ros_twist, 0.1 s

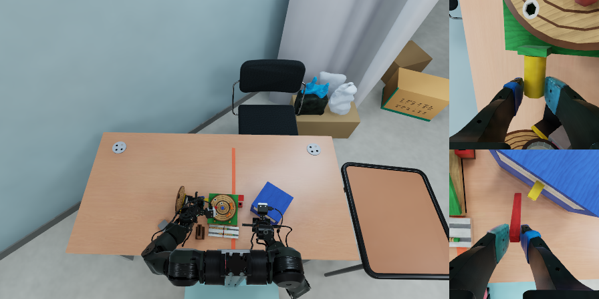R 223 -126 131, 44 -3 -90, -6 -100 1, 9. L 346 150 78, 73 -28 -62, -64 3 -77, 18. Camera -84 30 1320, 51 1 -86, 1 -100 0

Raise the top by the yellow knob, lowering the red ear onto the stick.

right_twist: {linear: {x: 0.020, y: 0.000, z: 0.004}, angular: {x: 0.00, y: 0.00, z: 0.00}}
right_gripper: {position: 0.000}
left_twist: {linear: {x: -0.107, y: 0.003, z: 0.107}, angular: {x: 0.00, y: 0.00, z: 0.00}}
left_gripper: {position: 0.000}
